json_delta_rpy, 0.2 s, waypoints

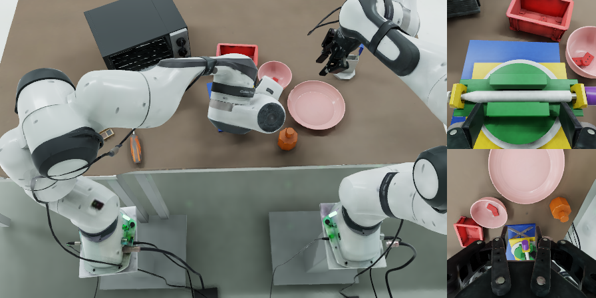R 384 -283 231, -2 35 -94, -100 -8 -1, 41. L 326 -48 137, 62 13 -77, 21 -98 0, 82. Camera -317 18 1165, 42 0 -91, -2 -100 -1

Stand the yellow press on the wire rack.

{"right": {"position": {"x": 0.2, "y": 0.1, "z": 0.1}, "rotation": {"roll": -0.1, "pitch": 0.1, "yaw": 0.0}, "grip": 0.48}, "left": {"position": {"x": -0.6, "y": 2.3, "z": 2.9}, "rotation": {"roll": 0.2, "pitch": -0.5, "yaw": 0.2}}}
